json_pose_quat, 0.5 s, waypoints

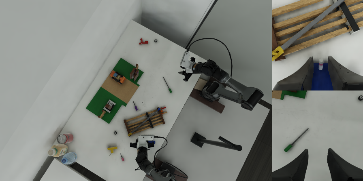R 224 -300 159, 46 7 -88, 14 -99 0, 31. L 227 168 25, 26 -46 -85, -87 -50 0, 24. Camera 291 131 1440, 8 -14 -99, -86 -50 0
{"right": {"position": [0.224, -0.300, 0.159], "rotation": [0.017, -0.968, -0.069, -0.241], "gripper": 0.031}, "left": {"position": [0.227, 0.168, 0.025], "rotation": [0.138, 0.832, -0.482, 0.239], "gripper": 0.024}}

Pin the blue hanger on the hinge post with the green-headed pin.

{"right": {"position": [0.224, -0.300, 0.160], "rotation": [0.017, -0.968, -0.070, -0.242]}, "left": {"position": [0.222, 0.173, 0.049], "rotation": [0.145, 0.830, -0.481, 0.243], "gripper": 0.025}}
